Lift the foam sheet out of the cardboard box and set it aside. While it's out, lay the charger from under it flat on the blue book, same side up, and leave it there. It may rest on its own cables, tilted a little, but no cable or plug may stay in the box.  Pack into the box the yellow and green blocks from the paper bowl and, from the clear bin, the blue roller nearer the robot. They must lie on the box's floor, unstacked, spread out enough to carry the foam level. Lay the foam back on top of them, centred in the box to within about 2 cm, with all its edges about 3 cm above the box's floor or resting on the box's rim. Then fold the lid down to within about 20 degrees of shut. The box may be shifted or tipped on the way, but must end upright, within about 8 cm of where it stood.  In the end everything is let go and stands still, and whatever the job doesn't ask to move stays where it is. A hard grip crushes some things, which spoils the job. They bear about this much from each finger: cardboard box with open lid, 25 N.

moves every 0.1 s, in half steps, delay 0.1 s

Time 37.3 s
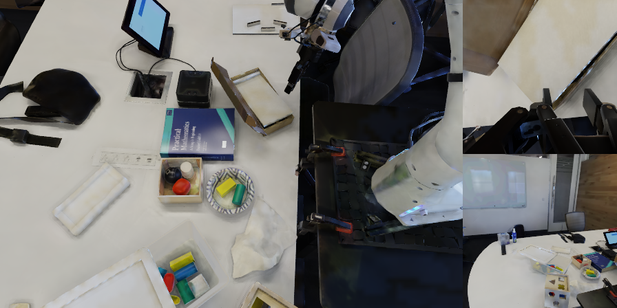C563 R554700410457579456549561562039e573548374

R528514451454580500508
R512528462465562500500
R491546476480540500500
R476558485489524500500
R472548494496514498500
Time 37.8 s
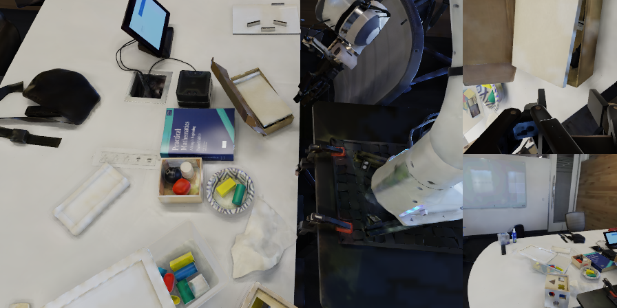C563 R559703401441569458564572527048e579550378

R476534505499510497500
R484522517501508498500
R490516522503508497500
R492514523503508497500
R493516521503508497500
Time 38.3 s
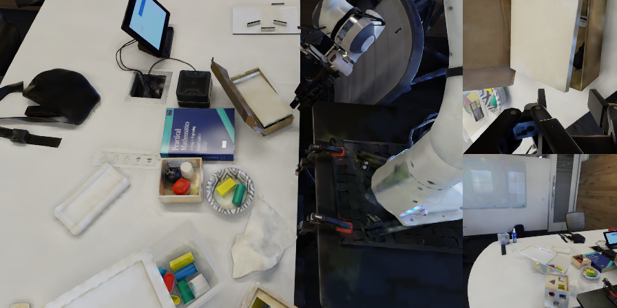C563 R556706399440568458565572524048e578553379

R495514515503506497500
R496512509
R498508504
R501504503
hold
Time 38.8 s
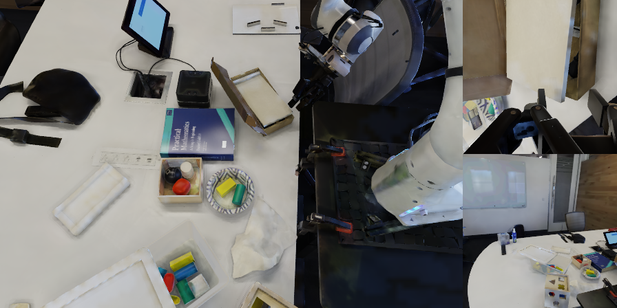C563 R555708401440569460566571523048e577554380

hold
hold
hold
hold
hold
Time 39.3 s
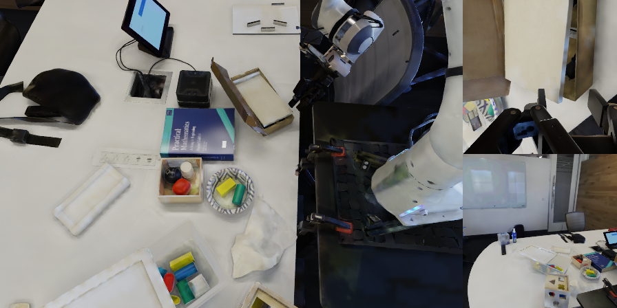C563 R556708402440569461566571523048e577554380

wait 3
R492500494501498498500
R484502491502498496500
R479502489502498494500
R477502488502498494500
R478498486502500494500
R480496487
R482494486
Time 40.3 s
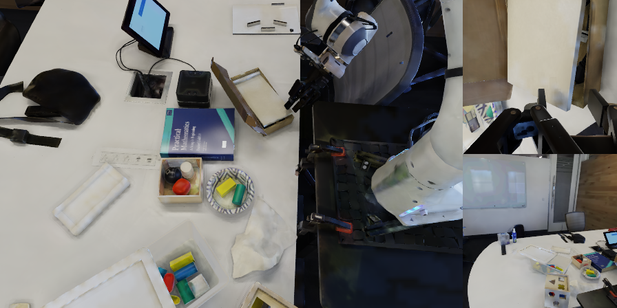C563 R552709400441570460567570525048e576554379

R483492484
R484492482
R484490482
R489490484
R496490485
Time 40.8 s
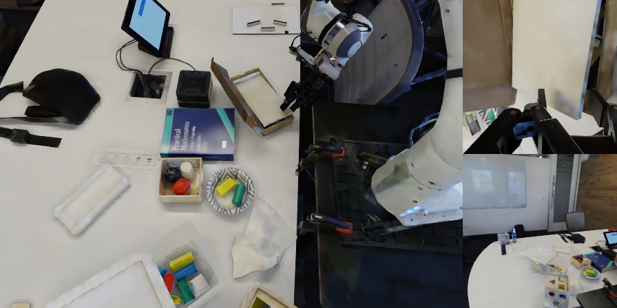C563 R549710399441571461567570525048e574554379

R498480490491504505500
R499470493485506513500
R496460494479506519500
R496456500473506521500
R491452505474502510500
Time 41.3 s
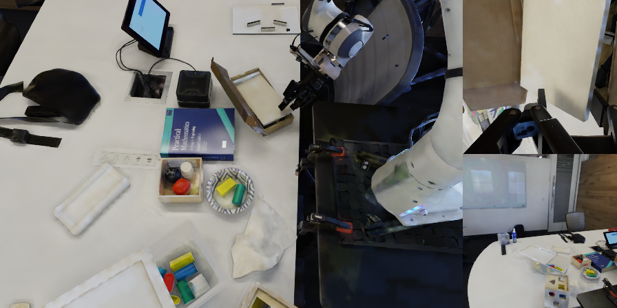C563 R547706398435564458563576518048e576554379

R484454506474500500500
R477454503475496491500
R471450501477494488500
R479450498481494488483
R487452494487494490483
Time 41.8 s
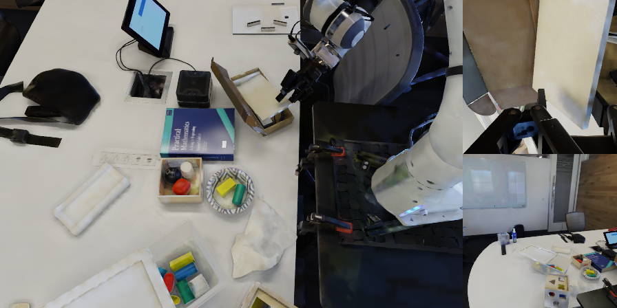C563 R543700401435559452564577508046e578554380

R500454491492496494468
R507456490493496497479
R512454488496496498469
R513450484498496499476
R512430481506496502486
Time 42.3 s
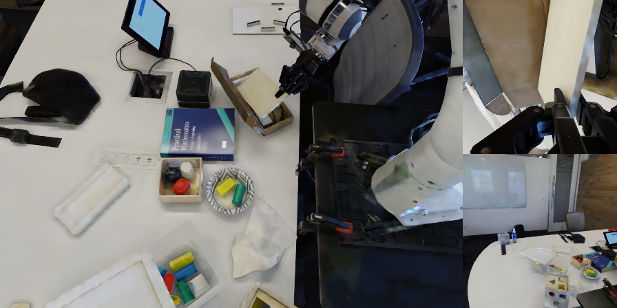C563 R541695402437559450565575507010e577550377

R511412479511496505492
R510400478516496509493
R510398476519496511493
R513424475517496507493
R516452474512496503494
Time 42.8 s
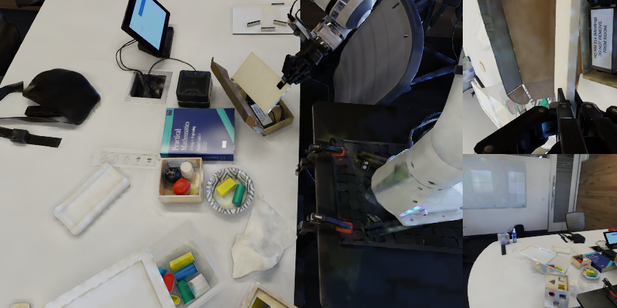C563 R540682403434559454562578511006e580541372

R513476475506496501494
R513492475504494500494
R513498480503494499494
R512498481503494499494
R510496487
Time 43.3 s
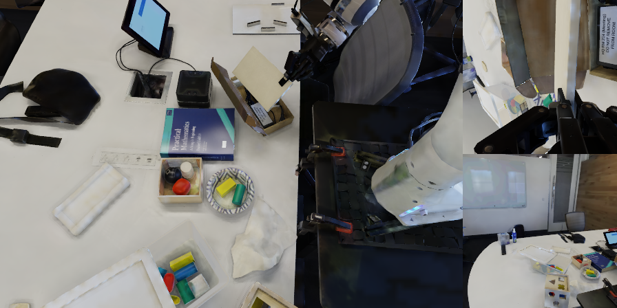C563 R541678401433560455561578513006e582536368

R506494492
R503494497
R503494499
hold
hold
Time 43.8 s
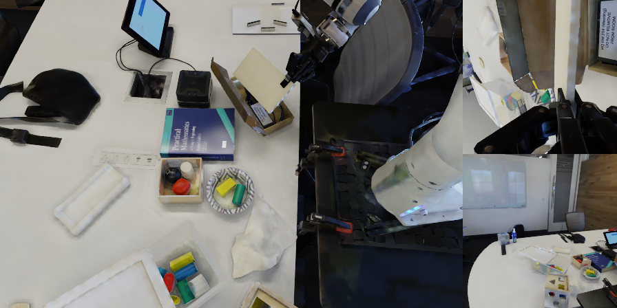C563 R542678400434560455561578515006e582536367

hold
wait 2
R508510536506520501494
R515516570513540501494
R527522614520566504494
R536526642523582508494
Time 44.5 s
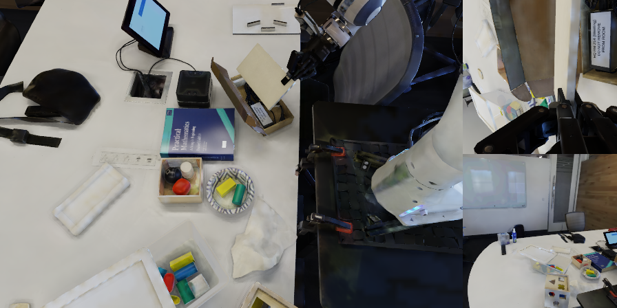C563 R543679405431563464563576512006e583535367

R539534656524592506494
R539544661522598505494
R525562657515602500494
R513578650508604497494
R503586632502594496494
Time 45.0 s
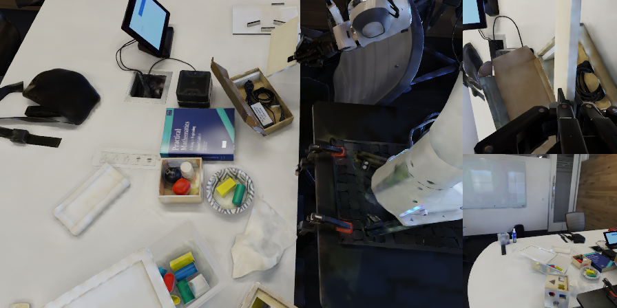C563 R551684434425563520561578485006e584537370

R497588623502586496494
R492586599501564498494
R492584579501546498494
R491584555500528500494
R494584543500518500494
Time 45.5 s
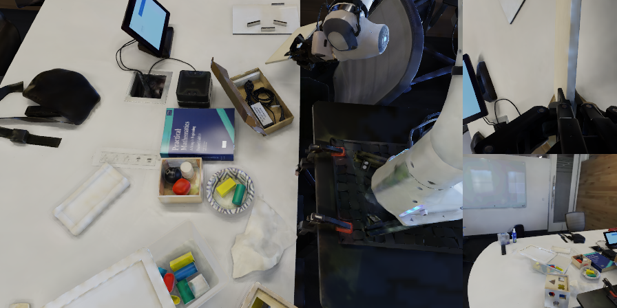C563 R552696451443564551550576459006e578546375

R495584533500512500494
R493584525502508501494
R490564522
R489546519
R492536518501502503514
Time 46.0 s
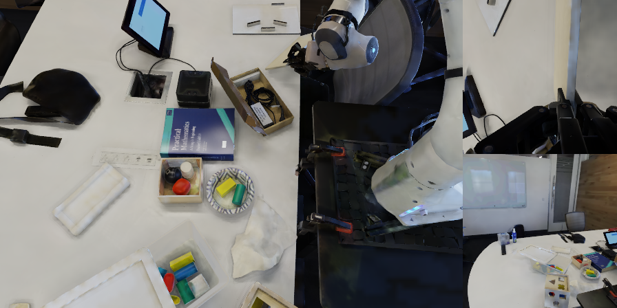C563 R553707453447566553549575456006e574555379

R495534515497500503511
R500540511495498502528
R504546506491498500519
R507554503487498499515
R506560501486500496505
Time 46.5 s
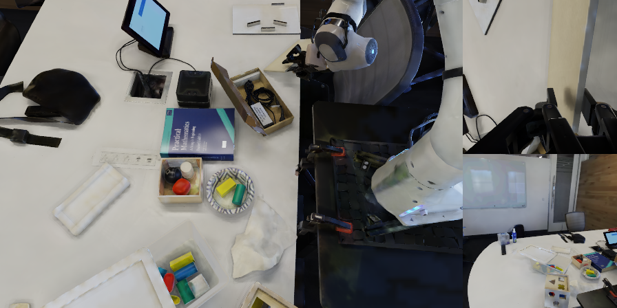C563 R554710452447568551552573456032e574558381

R505562498485502495500
R504562495485504494500
R510552487481504489500
R514540482478504486500
R518530479475504483500
